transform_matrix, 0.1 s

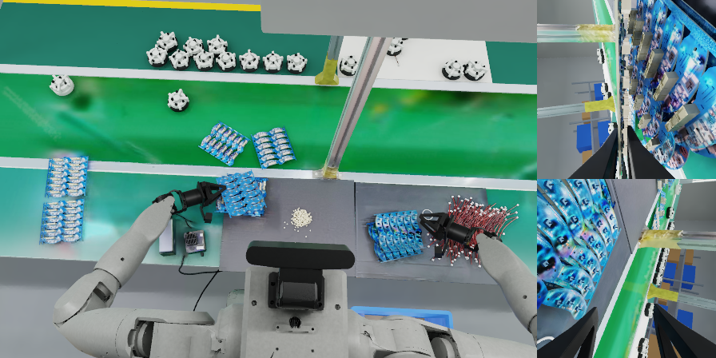R 406 -469 107, 45 79 -41, 20 35 91, 49. L 492 239 80, 42 -87 -25, -10 23 -97, 9. Camera 41 45 1424, 35 2 -94, 5 -100 0
right matrix: -0.869 0.202 0.452 0.406 0.496 0.353 0.794 -0.469 0.001 0.914 -0.407 0.107; gripper: 0.049
left matrix: -0.903 -0.104 0.417 0.492 -0.430 0.227 -0.874 0.239 -0.004 -0.968 -0.250 0.080; gripper: 0.009

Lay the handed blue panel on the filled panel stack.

right matrix: -0.872 0.204 0.446 0.418 0.490 0.363 0.793 -0.510 0.000 0.909 -0.416 0.080; gripper: 0.050
left matrix: -0.901 -0.112 0.419 0.489 -0.434 0.214 -0.875 0.238 0.008 -0.970 -0.242 0.079; gripper: 0.000
